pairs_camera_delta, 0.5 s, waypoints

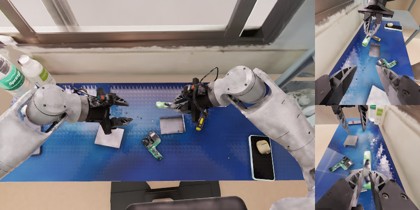R 65 3 733, -69 20 70, 9 -93 36, 15. L -101 24 704, 69 8 72, 26 90 -35, 48. Camera 794, 0 -37 -93

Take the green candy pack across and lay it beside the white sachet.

R: position x=+141 y=-13 z=+34 rotation rx=-0.6 ry=+13.1 rz=+32.0 grip=-15 | L: position x=-46 y=+52 z=+12 rotation rx=-1.0 ry=-7.4 rz=-17.4 grip=-1
